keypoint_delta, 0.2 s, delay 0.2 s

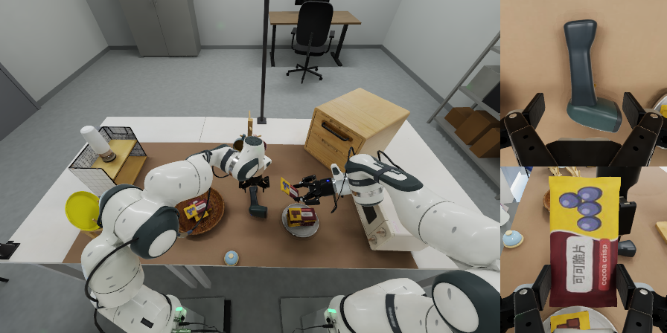R 194 757 494, -89 46 9, 12 3 99, 66. L 14 864 575, 2 100 -1, 100 -2 0, 87. Camera 964, -1 76 65, 100 1 0

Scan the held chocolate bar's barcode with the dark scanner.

R500504498499491545491486466 L510494508493506507485496493
